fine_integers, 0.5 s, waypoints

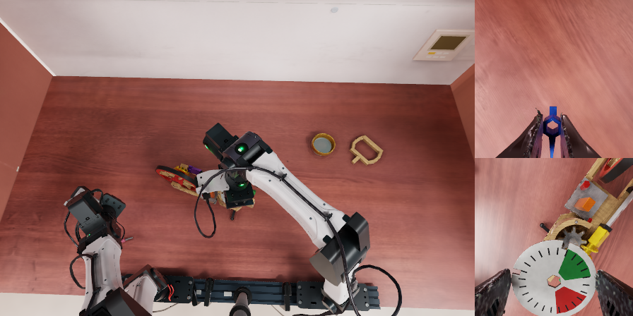R 250 42 191, -9 15 -99, 97 24 -5, 71. L 230 427 86, 52 40 -76, 78 -58 23, 13. Camera 47 17 934, 38 2 -93, 4 -100 -1
24995,4227,19104,-18379,-23479,-921,7119,22963,42659,8577,-24956,-13879,-10458,1336

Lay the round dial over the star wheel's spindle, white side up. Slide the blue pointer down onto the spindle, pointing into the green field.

27527,6052,16866,-14524,-25434,-1088,3138,23506,36331,8484,-28504,-7861,-12922,0
